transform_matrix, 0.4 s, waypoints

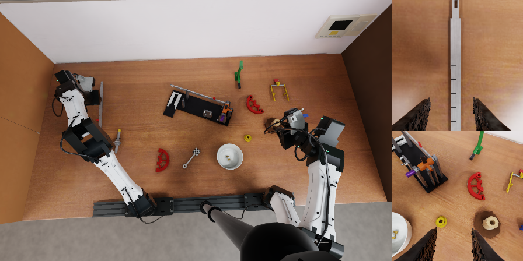R 270 -273 219, 67 31 -67, 42 -91 0, 31. L 503 517 55, 37 3 -93, 6 -100 -1, 39. Camera 29 56 949, 31 -2 -95, -5 -100 0
right matrix: 0.610 0.420 0.672 0.270 0.279 -0.907 0.314 -0.273 0.742 -0.004 -0.671 0.219; gripper: 0.031
left matrix: 0.927 0.061 0.370 0.503 0.055 -0.998 0.028 0.517 0.371 -0.006 -0.929 0.055; gripper: 0.039

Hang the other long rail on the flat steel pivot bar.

right matrix: 0.610 0.420 0.672 0.270 0.280 -0.908 0.313 -0.273 0.741 -0.003 -0.671 0.219; gripper: 0.032
left matrix: 0.930 0.053 0.363 0.514 0.053 -0.999 0.008 0.515 0.363 0.012 -0.932 0.017; gripper: 0.040
